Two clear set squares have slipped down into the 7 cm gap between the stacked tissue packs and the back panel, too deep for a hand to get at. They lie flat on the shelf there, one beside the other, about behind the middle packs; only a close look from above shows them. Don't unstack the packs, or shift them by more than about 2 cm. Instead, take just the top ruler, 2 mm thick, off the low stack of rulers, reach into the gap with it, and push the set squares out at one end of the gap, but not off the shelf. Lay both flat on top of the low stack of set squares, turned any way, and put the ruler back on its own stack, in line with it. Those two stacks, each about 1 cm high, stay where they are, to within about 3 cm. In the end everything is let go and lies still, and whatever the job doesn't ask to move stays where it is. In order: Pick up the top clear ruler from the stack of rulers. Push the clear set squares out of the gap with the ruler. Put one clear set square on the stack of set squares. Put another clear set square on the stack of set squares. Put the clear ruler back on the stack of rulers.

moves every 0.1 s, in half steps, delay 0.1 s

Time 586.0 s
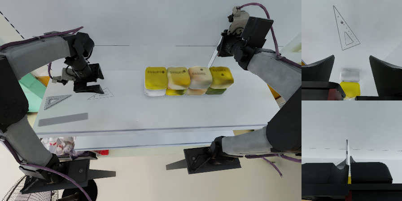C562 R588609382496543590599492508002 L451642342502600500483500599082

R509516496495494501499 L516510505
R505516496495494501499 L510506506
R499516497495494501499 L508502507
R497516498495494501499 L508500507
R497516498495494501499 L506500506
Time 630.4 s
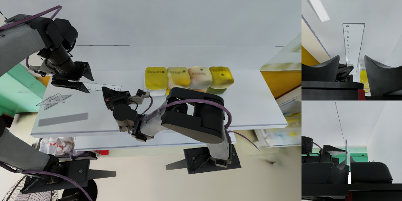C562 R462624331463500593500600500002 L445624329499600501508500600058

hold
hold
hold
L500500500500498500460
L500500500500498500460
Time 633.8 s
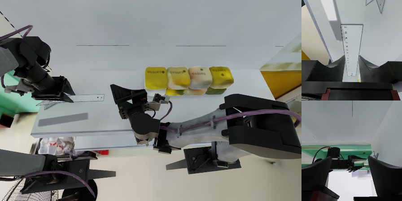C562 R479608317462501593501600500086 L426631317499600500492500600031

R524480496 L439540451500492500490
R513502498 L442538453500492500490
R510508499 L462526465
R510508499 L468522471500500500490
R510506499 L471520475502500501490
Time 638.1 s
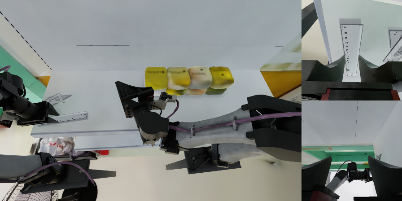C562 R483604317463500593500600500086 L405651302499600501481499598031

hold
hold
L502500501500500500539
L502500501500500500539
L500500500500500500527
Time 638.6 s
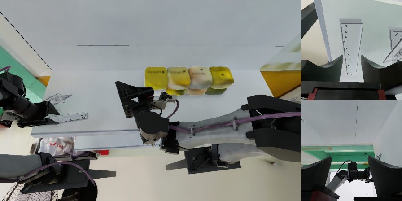C562 R483604317463500593500600500086 L405652302499600500481499598068

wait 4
L498490503
L499484506
L498454508
L495424511503504502500
L490416524509514508500
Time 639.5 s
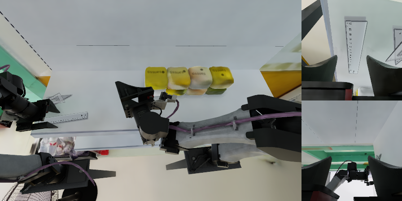C562 R483604317463500593500600500086 L406649301501600497481504598069

L485418533515524514500
L485430536515536518500
L485438533514544520500
L481442531512548523506
L480442530510548525506
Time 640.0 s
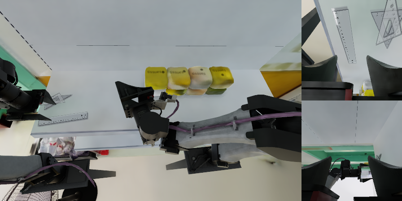C562 R483604317463500593500600500086 L405637307496600503499497600071

L480442530510550525506
L479444527509550527500
L479446527508550526500
L479446527508550526500
L479444527508550526500
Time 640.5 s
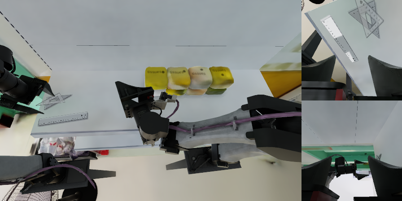C562 R483604317463500593500600500086 L404630312488599511526493596076

L479446527506550525500
L480446525506550525506
L479448527506552525506
L482450526505552526506
L481450528505552526500
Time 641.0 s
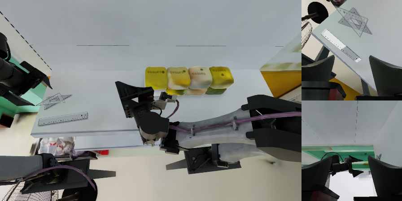C562 R483604317463500593500600500086 L402622318482596521554492584082

L481450531505550526500
L480450530505550526500
L484460523504536521500
L484472514502522515500
L488480509503512511500
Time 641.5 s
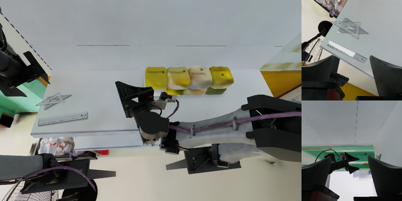C562 R483604317463500593500600500086 L400616322479593529575497566084

L490482508502508508500
L490482508502504508500
L490482508505504508500
L492486505503502507500
L496490502
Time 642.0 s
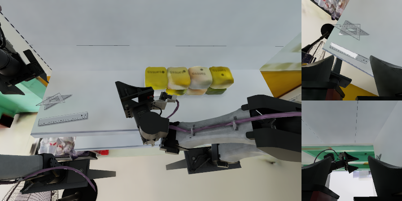C562 R483604317463500593500600500086 L399615323478593530578499563084

L498490503
L499494502
hold
hold
hold
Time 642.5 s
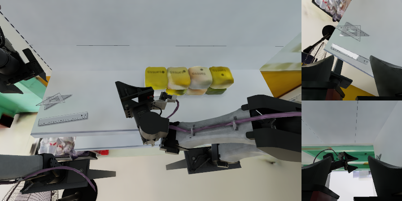C562 R483604317463500593500600500086 L399613323476592530578500562084

hold
hold
hold
hold
hold
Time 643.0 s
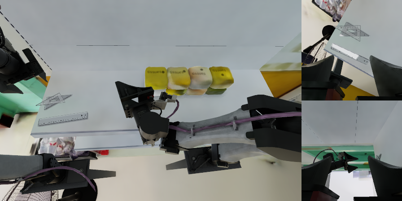C562 R483604317463500593500600500086 L399613323476592530578500562084

hold
hold
hold
hold
hold
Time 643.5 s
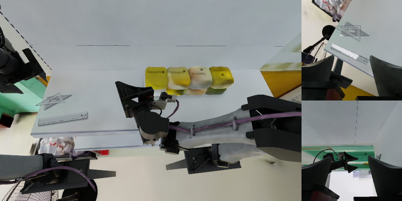C562 R483604317463500593500600500086 L399613323476592530578500562084

done
